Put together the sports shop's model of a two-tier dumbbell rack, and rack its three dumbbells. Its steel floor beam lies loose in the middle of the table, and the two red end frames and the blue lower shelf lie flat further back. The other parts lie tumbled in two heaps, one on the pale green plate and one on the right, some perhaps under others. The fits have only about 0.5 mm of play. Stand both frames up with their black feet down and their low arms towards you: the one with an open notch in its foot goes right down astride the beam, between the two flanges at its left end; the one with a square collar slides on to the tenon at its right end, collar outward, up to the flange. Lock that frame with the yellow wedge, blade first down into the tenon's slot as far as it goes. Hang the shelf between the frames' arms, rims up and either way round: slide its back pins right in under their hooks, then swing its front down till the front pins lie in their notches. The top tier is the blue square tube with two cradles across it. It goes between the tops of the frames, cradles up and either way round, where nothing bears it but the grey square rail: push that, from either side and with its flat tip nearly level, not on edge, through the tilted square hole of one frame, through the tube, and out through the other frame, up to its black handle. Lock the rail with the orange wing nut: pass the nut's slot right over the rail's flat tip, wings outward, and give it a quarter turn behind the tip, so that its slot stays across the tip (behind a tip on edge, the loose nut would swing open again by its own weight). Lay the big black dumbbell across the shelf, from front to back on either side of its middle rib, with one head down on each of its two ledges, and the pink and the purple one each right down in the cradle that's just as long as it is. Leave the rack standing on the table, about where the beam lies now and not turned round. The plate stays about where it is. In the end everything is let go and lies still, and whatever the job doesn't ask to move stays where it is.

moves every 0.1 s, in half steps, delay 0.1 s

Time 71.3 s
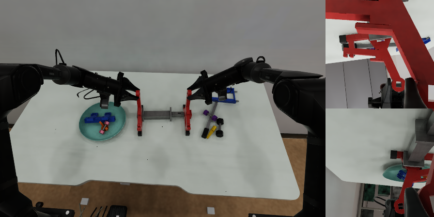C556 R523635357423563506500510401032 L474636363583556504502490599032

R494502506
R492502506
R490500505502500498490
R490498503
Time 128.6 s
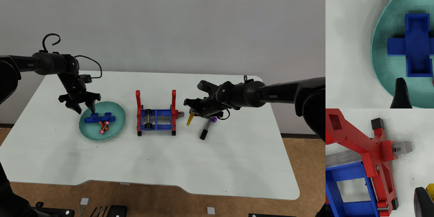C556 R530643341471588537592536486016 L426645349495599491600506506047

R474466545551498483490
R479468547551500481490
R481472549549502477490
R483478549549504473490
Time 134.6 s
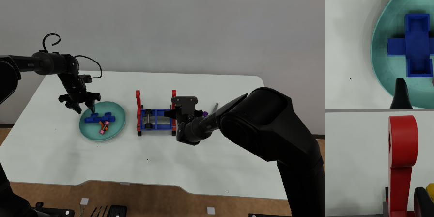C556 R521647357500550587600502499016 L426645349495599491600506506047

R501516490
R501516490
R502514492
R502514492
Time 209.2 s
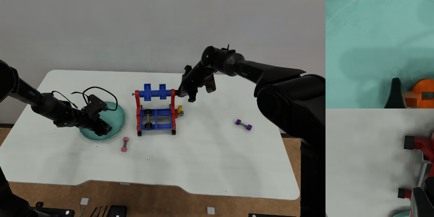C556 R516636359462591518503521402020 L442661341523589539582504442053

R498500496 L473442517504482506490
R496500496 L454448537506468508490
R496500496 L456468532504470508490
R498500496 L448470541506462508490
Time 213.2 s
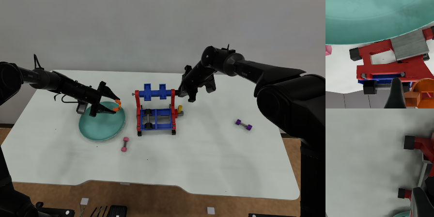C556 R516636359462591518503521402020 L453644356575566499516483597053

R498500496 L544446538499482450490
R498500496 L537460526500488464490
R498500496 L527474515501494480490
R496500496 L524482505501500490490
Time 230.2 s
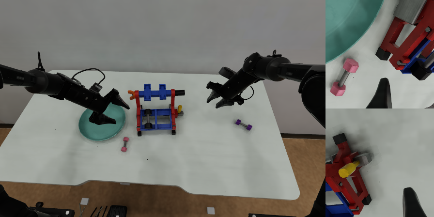C556 R551640348466594509590535476034 L462637340557582506572447545072

R585530481513452485500 L493514474510518532500
R585530481513452485500 L493516476512518531500
R583530481515452483500 L493516476512518531500
R583532479515450483500 L493516478512518531500
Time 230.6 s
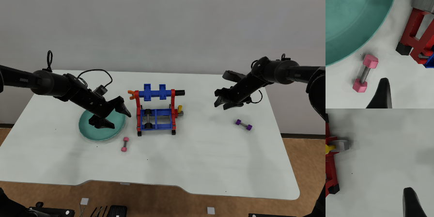C556 R560643348468594510595532503034 L463640335544590503584458534072

R583534477513450483500 L491516480512518531500
R583532477513450485500 L491516480514518531500
R583532477513452485500 L491518482514518531500
R581534476511452485500 L493518484516518529500
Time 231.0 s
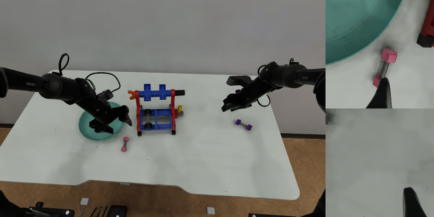C556 R568646347471595511592524531034 L463643330529596502593471522072

R579536474511452485500 L495516486516518529500
R579536474511452485500 L495518486516518527500
R579538472511452485500 L495522486516518527500
R575536472509456487500 L497522488515518525500
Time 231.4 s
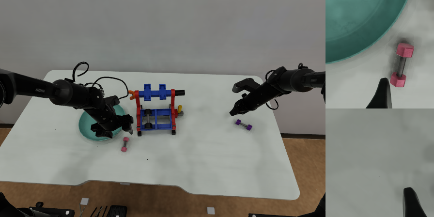C556 R576649346474596514582514556034 L463647325515599504598485510072

R569534472507460490500 L499520490513516523500
R559530475506468492500 L500518492513514519500
R547524477502480494500 L498512498509508512500
R541524478500484496500 L500510500508506508500
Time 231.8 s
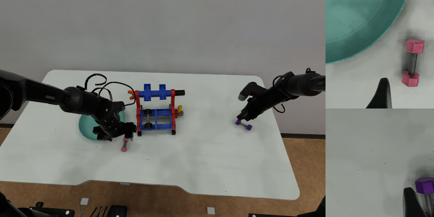C556 R582651346476596515568505573034 L463651322503600509600497500072

R541524476498486496500 L502508500506504508500
R543524476498484496500 L504508498508504508500
R543524476498484496500 L502508498508506508500
R543522476500484496500 L502510498506506508500
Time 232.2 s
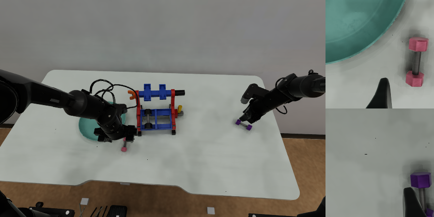C556 R585652345477596516562502579034 L463652321499599511600502497072

R541522476500486496500 L502510500506506508500
R535520478498492496500 L504506502506504504500
R529518478496496498500 L502502504
R527518479 L502500504
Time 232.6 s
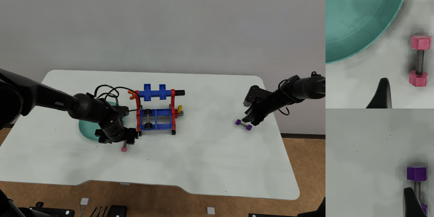C556 R587653345477596517556499583034 L463653320495599513600506495072

R525518479494500500500 L502500504
R525516479494500500500 L504500506
R525516479494500500500 L504500504
R521514483
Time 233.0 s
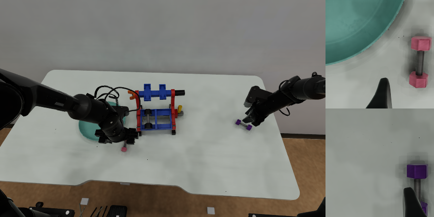C556 R588654344477596516556499583034 L464653320495599514600506494072

R513508487
R506504494
R502502496
hold
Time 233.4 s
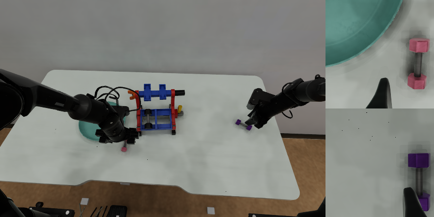C556 R590655343477596515556500583034 L464653320496599515600505494072

hold
R498512502500500498493 L500530506500500500460
R496524506500500498493 L498554508500500500460
R497530510 L499564512500498500470
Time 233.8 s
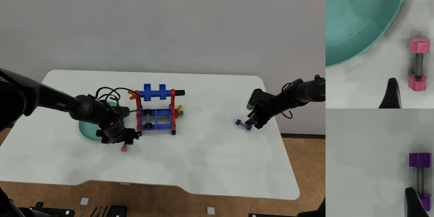C556 R590656343477596515556501583030 L464656320495599514600506494049

R495526512502500496500 L499556514500498500489
R495518516 L501540516
R495516518 L503520518
R495518514 L505506518
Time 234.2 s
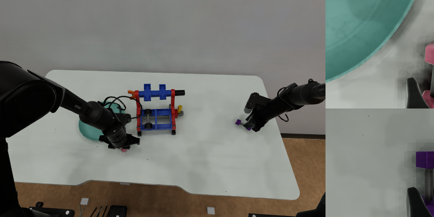C556 R590661342478597513556501583028 L463665320494599513600507494029

R495518514 L505498516
R495516514 L503498516
R493514512502502500500 L503498514
R493514512 L503498514
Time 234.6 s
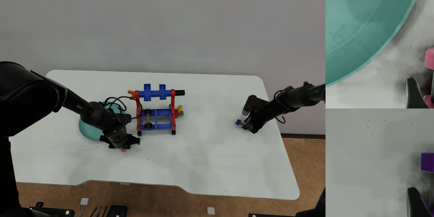C556 R590665342479597513556501583028 L463666320495599513600506494029

R493512514 L503498510
R493508514 L500498506
R493504514
R495500514
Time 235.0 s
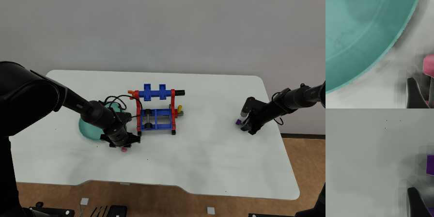C556 R590667342479597512556502583028 L464665322495599514600506495029

R495498514
R495496514
R495496514
R497496512
R498498508
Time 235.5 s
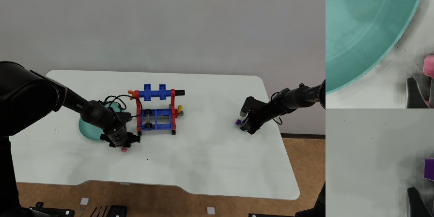C556 R589667343479597513556501583028 L464665322495599514600506495029

hold
hold
hold
R500500500500500500472 L500500500500500500471
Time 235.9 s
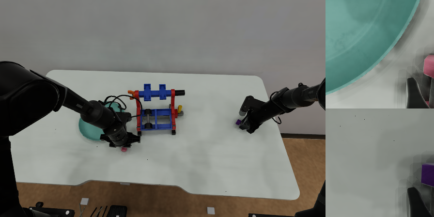C556 R589667344479597514556500583028 L464665322495599514600506495029

R500500500500500500472 L500500500500500500471
R500500500500500500486 L500500500500500500486
R500500498500500500493 L500500500500500500494
R500500500500500500493 L500500500500500500494
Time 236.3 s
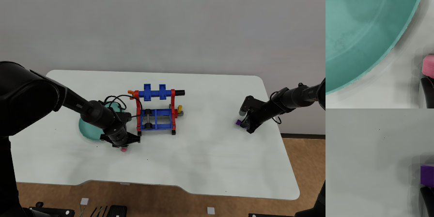C556 R589667344479597514556500583008 L464665322495599514600506495007

R500500500500500500493 L500500500500500500494
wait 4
R496474494 L500474494
R493446490498502500493 L497448488500500502494
R472414504502516504493 L512412499510498501494
R455390518508530508493 L526388507518496501494
R440386529513538509493 L543384524524494501494
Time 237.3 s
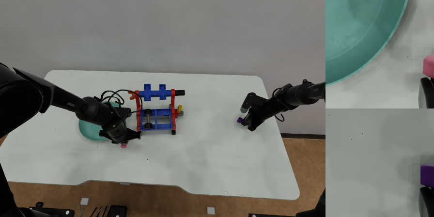C556 R587660344480597516560499580008 L465656323496598518600505495007

R434392532515544511493 L552388539526492501494
R434402530515546511493 L561394555528492500494
R436408530515546511493 L565398563528492498494
R438412531517548511493 L568410568526492501494
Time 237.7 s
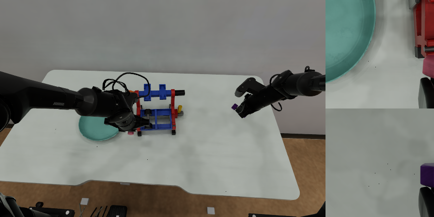C556 R577644349479594527576498565008 L475639330495595532600506499007

R440414531517548511493 L570418570524492501494
R448424531517542509493 L564434567520492501494
R456432530516538507493 L557450559516494501494
R462438530516534507493 L549460553514494501494
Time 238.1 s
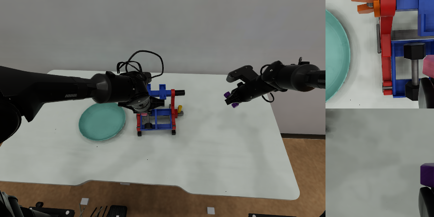C556 R566633353482591538589499545008 L486626343495590544600504503007

R462440530518532507493 L549462553512496503494
R464442530518530507493 L549462553512496503494
R466444530518526507493 L547466550512498503494
R475450525516520505493 L534472536508500502494
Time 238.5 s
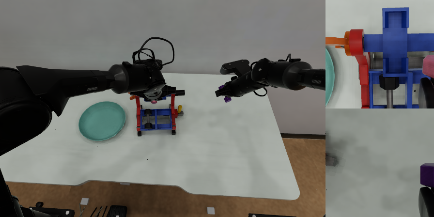C556 R560628355486588545596501529008 L495621352493586550600504507007

R475452525516520505493 L528484531506500502494
R475452525516520505493 L522494529506500502494
R475452527518518505493 L519498527506498502494
R479454525516516505493 L515498523
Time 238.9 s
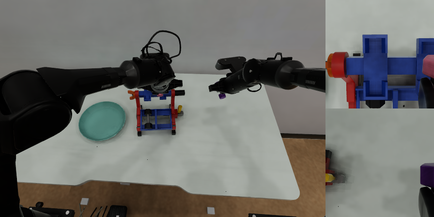C556 R555625357489586549598502518008 L500620358493585553600504508007

R483456523516512505493 L511496519
R489460521514508503493 L507494514
R489464521514508503493 L503498510
R487468521512508503493 L500504508
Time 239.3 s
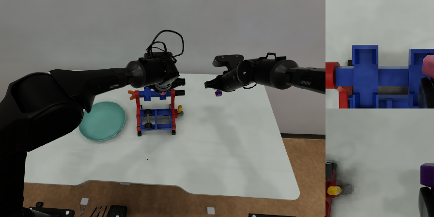C556 R553623358491585552599503511008 L502621361492584554600504508007

R485470519512510503493 L500508508502500500494
R483472519512510503493 L500508508
R489476517510508503493 L502502508
R493476516510504501493 L502498506
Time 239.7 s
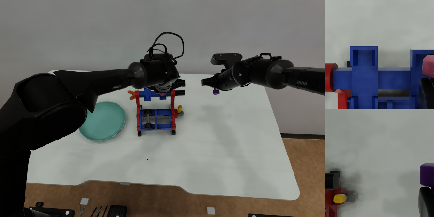C556 R551622359493584554600504506008 L502623361492584553600505508007

R497480514508500502493 L502494504
R497480514508500500493 L500494504
R497482512508498502493 L500494504
R497482512508500502493 L502494504
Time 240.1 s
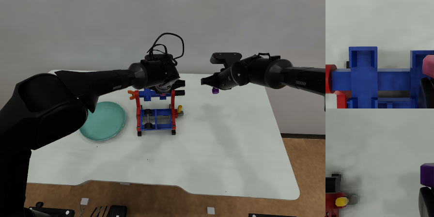C556 R550621359494583555600504505008 L502623362492584554600505508007

R499484510506500500493 L500494502
R500488506 L500494502
R500492504 L500496500
R500496500
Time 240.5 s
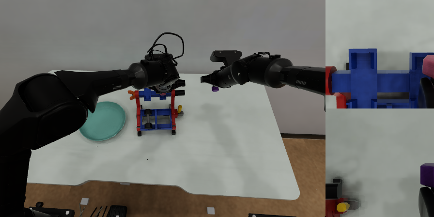C556 R550620361494582557600504505008 L502623362492584554600504508007

R500496500
R500496500
hold
hold
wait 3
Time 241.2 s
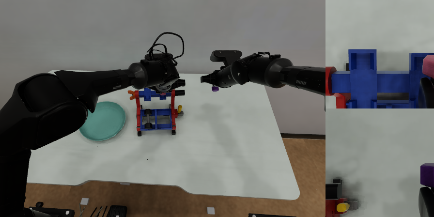C556 R550619361494582557600504505008 L502623362492584554600504508007

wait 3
L502504502502500498494
L502508502
L502512502502498496494
L500512504
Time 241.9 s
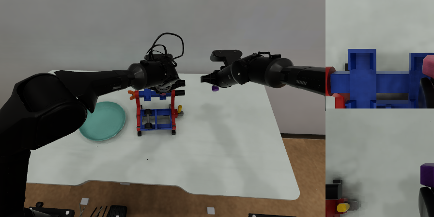C556 R550619361494582558600504505008 L502623362493583555600503508007

L498512502
L498512500
L502508496500500498494
L505500490
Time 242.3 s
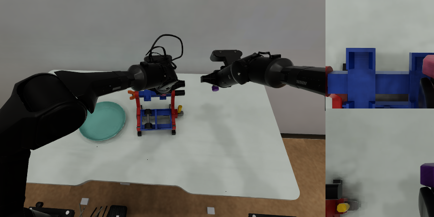C556 R550619361494582558600504505008 L502624362494583555600502509007

L505500486
L505500484498502500494
L501508486490504503494
L497516490482502505494
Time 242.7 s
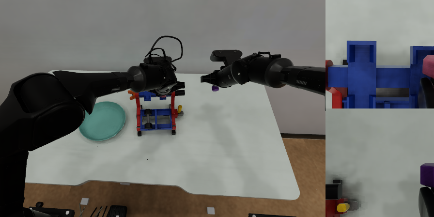C556 R550619361494582558600504505008 L502625360494583555600501509007

L496516492478502503494
L494516496476500503494
L494518496476500503494
L498518496476500501494
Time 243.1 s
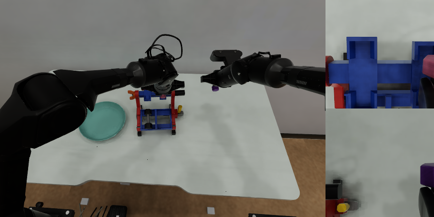C556 R550619361494582558600504505008 L502625360494588547600503508007

L500516498478500501494
L500516500480500501494
L502516504486500501494
L502516508490498499494
